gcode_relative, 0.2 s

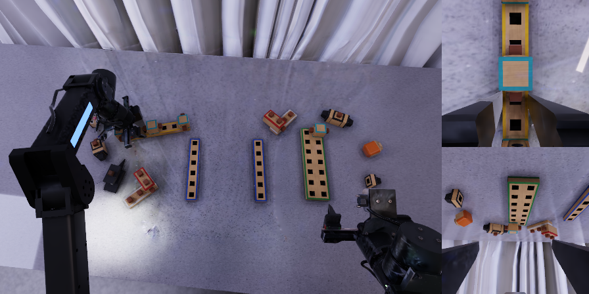R 262 -273 153, 75 -1 -67, 0 100 0, 83. L 524 257 17, 6 -32 -94, -98 -20 0, 31. Camera 150 -6 709, 42 3 -91, 2 -100 -2

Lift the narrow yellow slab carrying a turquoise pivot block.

T1 G91 G1 X0.0 Y0.0 Z0.0 A0.0 B0.0 C0.0 S83.8
T2 G91 G1 X-0.4 Y0.5 Z0.1 A0.0 B0.0 C0.0 S17.4
